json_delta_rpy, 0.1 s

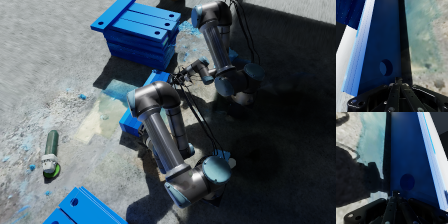R 508 -316 34, 62 44 -65, 71 4 70, 0. L 483 152 34, 67 -37 -65, -71 -4 -71, 0. Camera 57 624 1212, 25 -49 -83, -89 -46 0

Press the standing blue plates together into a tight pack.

{"right": {"position": {"x": -2.8, "y": -4.0, "z": 2.4}}, "left": {"position": {"x": -2.9, "y": 3.8, "z": 2.6}}}
